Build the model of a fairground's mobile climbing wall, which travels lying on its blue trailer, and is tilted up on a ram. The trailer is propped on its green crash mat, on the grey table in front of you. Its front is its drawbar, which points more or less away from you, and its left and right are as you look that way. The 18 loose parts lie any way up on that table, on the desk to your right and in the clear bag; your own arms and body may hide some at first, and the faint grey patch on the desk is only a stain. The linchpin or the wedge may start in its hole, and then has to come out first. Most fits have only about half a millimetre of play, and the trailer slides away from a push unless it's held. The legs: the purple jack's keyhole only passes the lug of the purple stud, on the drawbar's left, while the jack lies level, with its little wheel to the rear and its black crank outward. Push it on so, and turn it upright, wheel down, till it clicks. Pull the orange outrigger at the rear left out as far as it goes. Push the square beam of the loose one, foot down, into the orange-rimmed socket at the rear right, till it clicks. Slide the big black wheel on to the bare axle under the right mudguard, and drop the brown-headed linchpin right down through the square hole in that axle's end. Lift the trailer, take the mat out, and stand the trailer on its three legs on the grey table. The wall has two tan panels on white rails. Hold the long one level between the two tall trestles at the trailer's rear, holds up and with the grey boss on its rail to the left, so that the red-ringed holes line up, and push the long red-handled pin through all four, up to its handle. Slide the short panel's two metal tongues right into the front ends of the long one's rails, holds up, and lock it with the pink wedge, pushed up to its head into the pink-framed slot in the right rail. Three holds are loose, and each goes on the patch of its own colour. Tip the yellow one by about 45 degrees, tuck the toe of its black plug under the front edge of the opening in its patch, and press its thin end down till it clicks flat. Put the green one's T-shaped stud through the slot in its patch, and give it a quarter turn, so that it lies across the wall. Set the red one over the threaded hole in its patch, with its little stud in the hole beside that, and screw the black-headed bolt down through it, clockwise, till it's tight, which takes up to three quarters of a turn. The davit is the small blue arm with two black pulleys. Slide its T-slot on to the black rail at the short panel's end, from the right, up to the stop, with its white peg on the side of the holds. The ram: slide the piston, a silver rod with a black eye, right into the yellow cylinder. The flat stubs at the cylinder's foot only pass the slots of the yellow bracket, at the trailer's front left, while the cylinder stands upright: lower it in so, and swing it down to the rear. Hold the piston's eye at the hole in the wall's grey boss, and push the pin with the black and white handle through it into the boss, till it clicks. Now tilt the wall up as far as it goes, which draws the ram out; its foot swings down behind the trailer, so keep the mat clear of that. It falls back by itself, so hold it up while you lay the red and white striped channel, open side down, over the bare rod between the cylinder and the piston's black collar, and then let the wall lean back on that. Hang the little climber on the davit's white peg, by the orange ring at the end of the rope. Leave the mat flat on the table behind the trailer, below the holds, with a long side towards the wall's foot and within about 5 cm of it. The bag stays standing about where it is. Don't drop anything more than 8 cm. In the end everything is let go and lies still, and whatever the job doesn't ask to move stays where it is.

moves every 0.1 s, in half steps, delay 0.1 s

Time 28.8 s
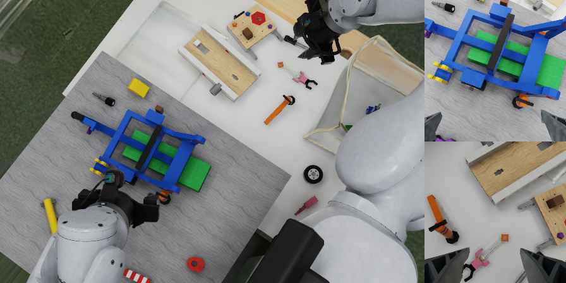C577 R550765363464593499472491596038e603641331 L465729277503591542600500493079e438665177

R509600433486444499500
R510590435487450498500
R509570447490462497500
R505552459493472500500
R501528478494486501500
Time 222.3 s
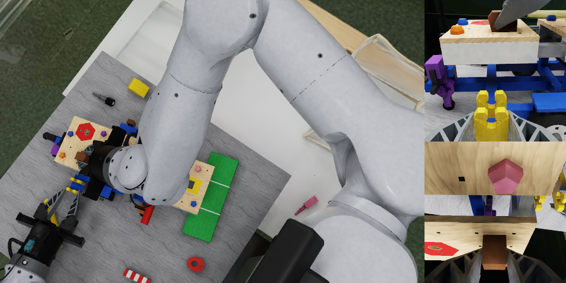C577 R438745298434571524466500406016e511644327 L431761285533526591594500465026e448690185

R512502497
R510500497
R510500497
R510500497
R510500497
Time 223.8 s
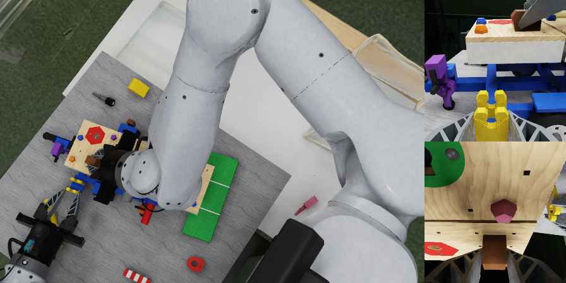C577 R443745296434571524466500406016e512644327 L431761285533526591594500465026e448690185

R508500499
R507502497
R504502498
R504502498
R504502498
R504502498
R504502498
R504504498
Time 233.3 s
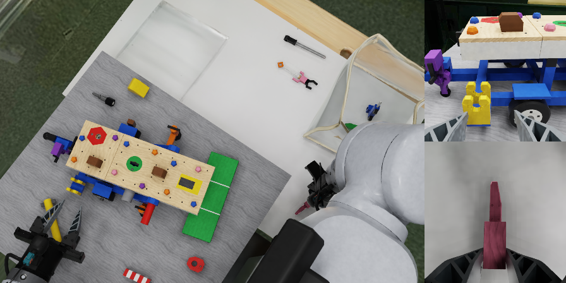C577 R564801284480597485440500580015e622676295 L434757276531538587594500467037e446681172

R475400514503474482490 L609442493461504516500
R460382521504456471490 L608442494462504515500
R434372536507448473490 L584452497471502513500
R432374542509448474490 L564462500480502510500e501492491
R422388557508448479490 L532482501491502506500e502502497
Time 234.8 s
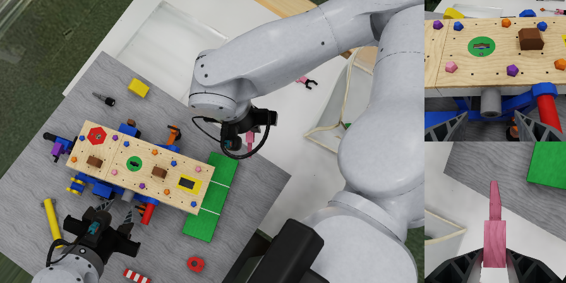C577 R521751316527596497405527512015e575668342 L460745274523571567594502465037e446669159

R474484523505498504490
hold
hold
hold
R489500502 L498500499
R476498505499500502490
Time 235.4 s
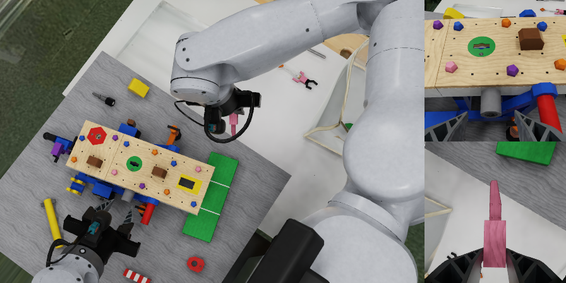C577 R514747322525597501404525511015e569664344 L460745274523571567594502465037e446669159

R470496508498500503490
R470496508498502503490 L500500500500500497500
R468496507498502503490
R468498507498500503490
R479498505
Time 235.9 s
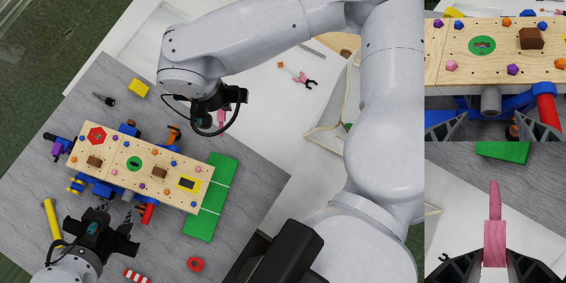C577 R507746324523597499403523512015e565665344 L460745274524571567594501466037e446668159

R479498502499502504490
R472498502498504506490
R468498504495504506490
R468498504495504506490e492520494
R468500504498504506490e492524494
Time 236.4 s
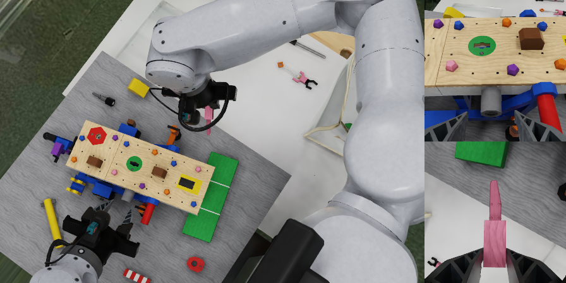C577 R501746325519598496403520514015e562666344 L460745274524571567594501465037e446669159

R471504499496504505490
R483502500
R480502500496502505490
R474502498495504506490
R470502501495506506490
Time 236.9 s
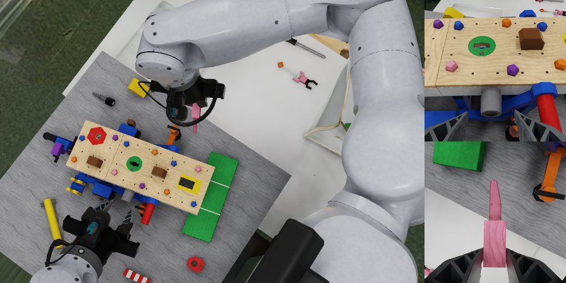C577 R495746325515599493403516516015e560669343 L460745274524570567594501465037e446669159

R471502499494506508490
R470504498494506508490e495518494
R470504501495506506490e492518494
R482504497495504504490
R481502499496504505490
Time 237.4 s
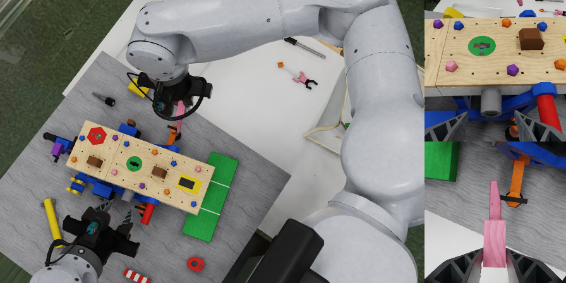C577 R487746325509599487403511521015e558672342 L460745274524570567594501465037e446669159

R474502498495504506490
R470504498494506508490
R471504499495506506490
R474504498495506506490
R475502497495506506490
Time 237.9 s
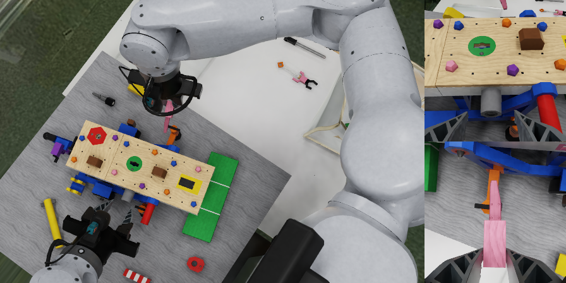C577 R481747325503599484403507525015e556673342 L460745274524570567594501465037e446669159

R481502499496504505490
R481502499496504505490
R481502499496504505490
R484502498496504505490
R487502498
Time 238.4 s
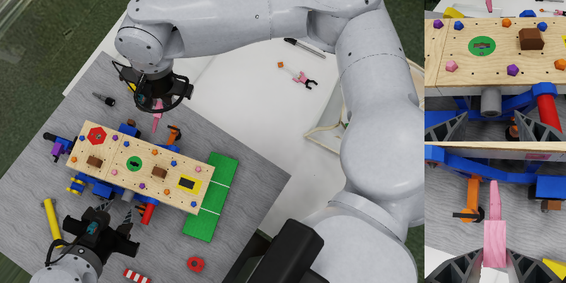C577 R476747325498598481404503529015e554674341 L460745274524570567594501465037e446669159

R488502499498502503490
R487502498
R488502499498502503490
R488502499
R491502499498502503490
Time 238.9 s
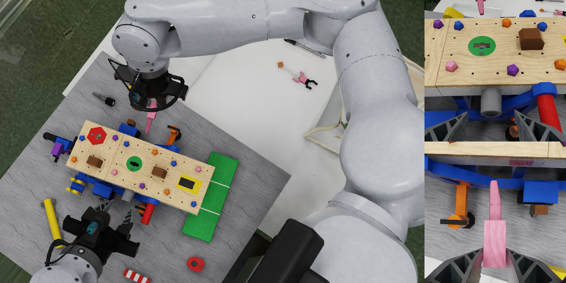C577 R473747325495598479405502531015e553675341 L460745274524570567594501465037e446669159

R491502499
R493502500
R493500500499502502490
R493500500
R493500500499502502490
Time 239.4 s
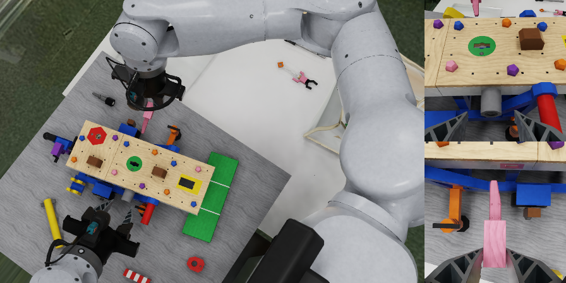C577 R472748324493597478405501532015e553676341 L460745274524570567594501465037e446669159

R493502500
R493502500498502503490
R493500500
R496500499
R494502501499502502490
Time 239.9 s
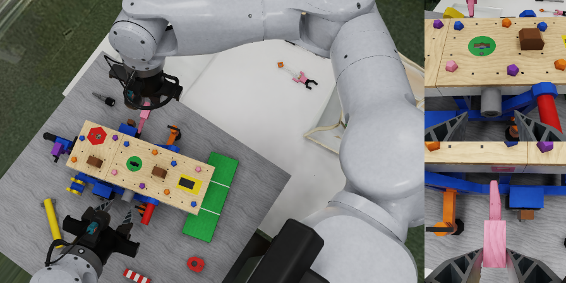C577 R470748324491597477406500533015e552676340 L460745274524570567594501465037e446669159

R493500500
R496500499
hold
hold
hold
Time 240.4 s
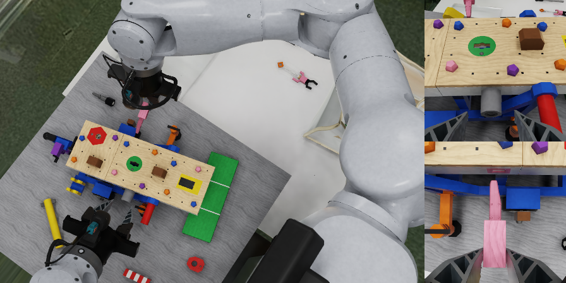C577 R469748324491597476406499534015e552676340 L460745274524570567594501465037e446669160

hold
L503508507
L503514512
L508522520
L510526524500500497500
L509522519
L505516511
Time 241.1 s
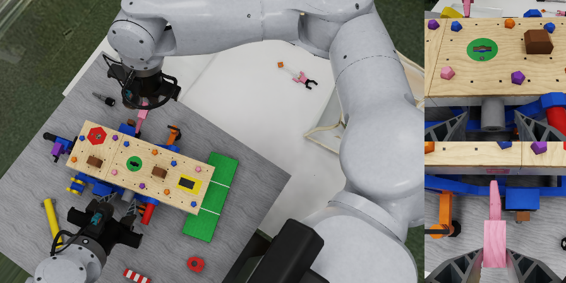C577 R469748324491597476406499534015e552676340 L461749279525570567594500465037e445672164

L504510505
L503508502
L502506501
L501504498
L501502498499500502463
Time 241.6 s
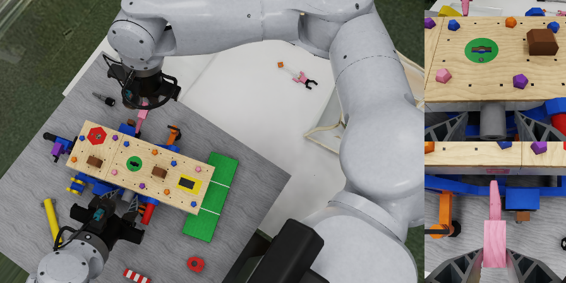C577 R469748324491597476406499534015e552676340 L461750280525570567594500465037e444673166

L501502498499500502463
L501502498500500500478
L501502498500500500481
L501502498500500500481
L501502498500500500481
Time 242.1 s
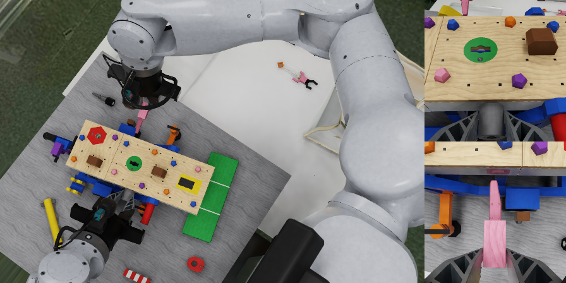C577 R469748324491597476406499534015e552676340 L461751280525570567594500465020e444673166

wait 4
R500504500
R500508500499502502490
R500508500
R503508500497500498490
R502506501
R500506500
R500506497
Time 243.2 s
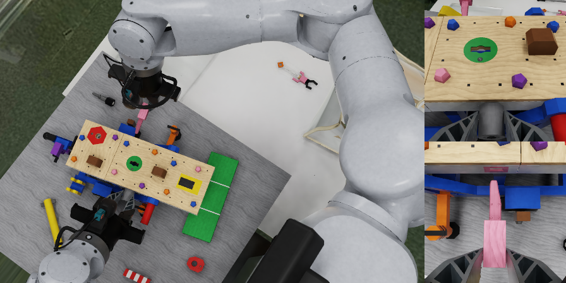C577 R469749324490596475406500535015e551677340 L461751280525570567594500465020e444673166

R501508498497500500490
R501506498
R501504498
R500502497
R499502494
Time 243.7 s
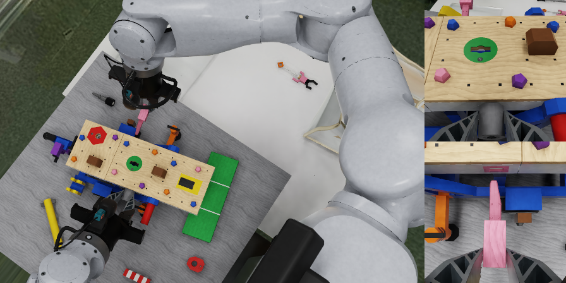C577 R469751324490596474406500535015e551678340 L461751280525570567594500465020e444673166

R497504493498500499490
R497504493
R501502496
hold
hold
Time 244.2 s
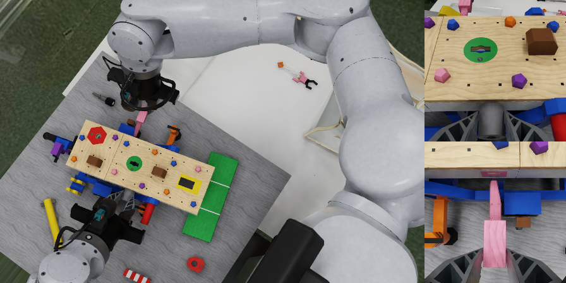C577 R468751323490596473406501535015e551678339 L461751280525570567594500465020e444673166

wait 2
R502502497
R501502496
R499500494
R496500495
R496500495
R496500495
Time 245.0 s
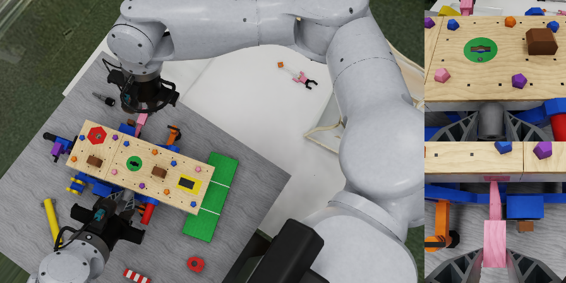C577 R468751322491596473407501536015e550678339 L461751280525570567594500465020e444673166

R496500492
R496500492
R495500489
R495500486
R495498486
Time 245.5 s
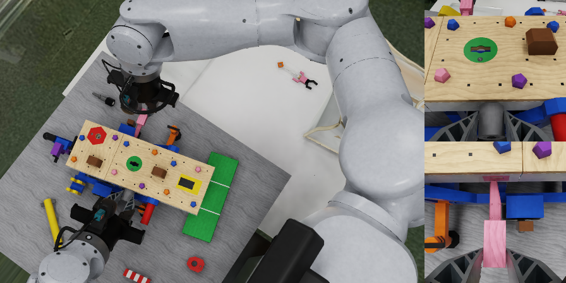C577 R468751322491596474407501536015e550678339 L461751280525570567594500465020e444673166

R493498485
R493498485
R495498486
R495498486
R495498486
R495498486
R495498486
R495498486
R495498486
R495498486
R495498486
R495498486
R495498486
R495498486
R497498488
R497498490
R497498493
R499498494
R500498497
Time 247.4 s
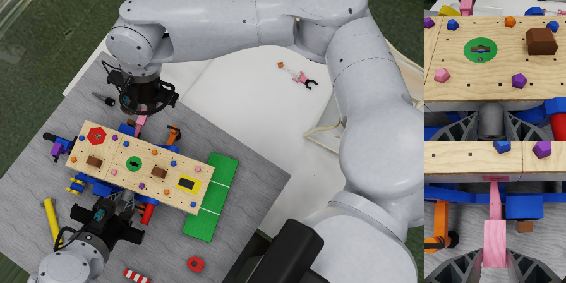C577 R468751322491596474407501536015e550678339 L461751280525570567594500465020e444673166

R501498498
R500498500
R500500503
R501500506
R503498507
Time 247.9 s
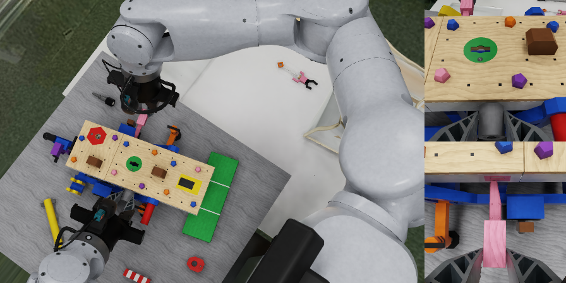C577 R468751322491596473406501535015e550678339 L461751280525570567594500465020e444673166

R501498508
R501498508
R501498508
R501498506
R499498504
